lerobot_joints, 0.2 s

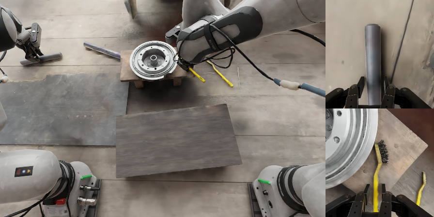R joints 22 21 12 -122 -7 142 -4, 479 -71 101, 0 -1 -100, 67 -74 1, 28. L joints 8 48 23 -93 -25 136 119, 603 714 16, 0 0 -100, -98 -22 0, 44. Camera -1 2 775, 38 6 -92, 3 -100 -5
{"right_j1.pos": 22.0, "right_j2.pos": 21.2, "right_j3.pos": 11.6, "right_j4.pos": -121.6, "right_j5.pos": -7.2, "right_j6.pos": 141.9, "right_j7.pos": -3.9, "right_grip.pos": 31, "left_j1.pos": 7.9, "left_j2.pos": 48.3, "left_j3.pos": 23.2, "left_j4.pos": -93.2, "left_j5.pos": -25.1, "left_j6.pos": 136.4, "left_j7.pos": 119.5, "left_grip.pos": 49}

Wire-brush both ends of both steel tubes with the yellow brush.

{"right_j1.pos": 22.1, "right_j2.pos": 21.4, "right_j3.pos": 11.5, "right_j4.pos": -121.4, "right_j5.pos": -7.2, "right_j6.pos": 141.8, "right_j7.pos": -3.8, "right_grip.pos": 22, "left_j1.pos": 7.9, "left_j2.pos": 48.3, "left_j3.pos": 23.2, "left_j4.pos": -93.2, "left_j5.pos": -25.0, "left_j6.pos": 136.4, "left_j7.pos": 119.0, "left_grip.pos": 37}
